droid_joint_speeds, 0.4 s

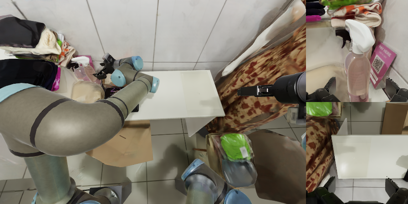R joints 44 -128 111 -94 -70 -40, 369 -326 423, 47 1 -88, 1 100 1, 88. L joints 65 -56 91 -111 -28 76, 723 346 165, 28 85 -44, 95 -31 0, 87. Camera 145 51 806, 46 -6 -89, -6 -100 3

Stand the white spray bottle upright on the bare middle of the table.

[0.00, 0.00, 0.00, 0.00, 0.00, 0.00, 0.00, 0.15, 0.14, 0.01, -0.39, 0.04, 0.27, 0.01]
